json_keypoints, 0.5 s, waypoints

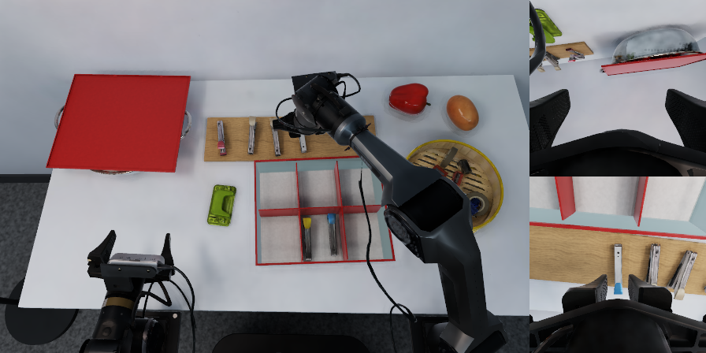R 439 -27 99, 27 3 -96, -13 99 0, 27. L 173 299 145, 93 3 -37, 2 99 12, 100. Camera 10 15 854, 38 6 -92, 2 -100 -5
{"right": {"points": [406.4, -30.4, 214.2, 442.0, -50.1, 98.9, 436.1, -3.1, 98.7]}, "left": {"points": [61.4, 296.3, 189.7, 173.9, 358.8, 152.0, 171.4, 239.9, 137.7]}}

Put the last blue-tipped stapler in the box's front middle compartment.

{"right": {"points": [428.6, -27.0, 184.8, 463.5, -53.4, 69.1, 455.7, 5.8, 68.7]}, "left": {"points": [61.4, 296.2, 189.7, 174.0, 358.8, 152.1, 171.5, 239.8, 137.8]}}
